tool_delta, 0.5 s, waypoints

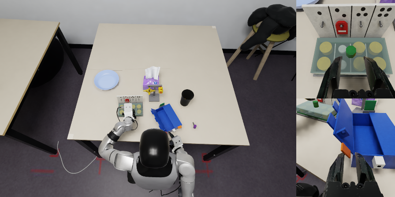R 134 1014 312, -41 29 87, 90 -2 43, 17. L -105 1001 467, -3 58 82, 100 0 4, 36. Camera 1077, 1 87 48, 100 -1 0

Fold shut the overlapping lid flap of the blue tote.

R504520499502502502508 L500498499500500500501
